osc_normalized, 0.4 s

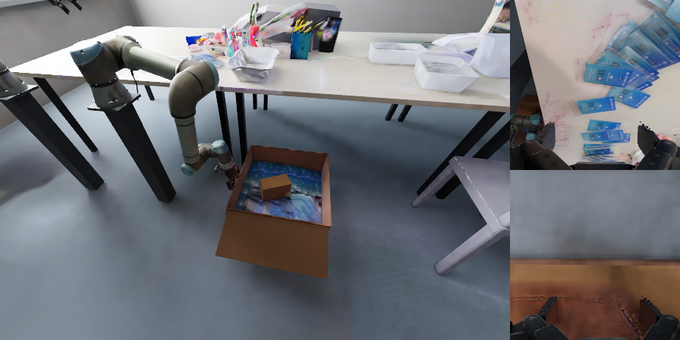R 12 -848 -508, -1 -24 -97, 100 -4 0, 87. L 416 93 274, 3 -57 -82, 100 6 0, 88. Camera -739 -1131 450, 68 15 -72, 20 -98 -2

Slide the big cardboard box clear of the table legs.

[0.002, -0.035, 0.019, 0.000, 0.000, 0.000, -1.00, 0.000, 0.000, 0.000, 0.000, 0.000, 0.000, -0.99]
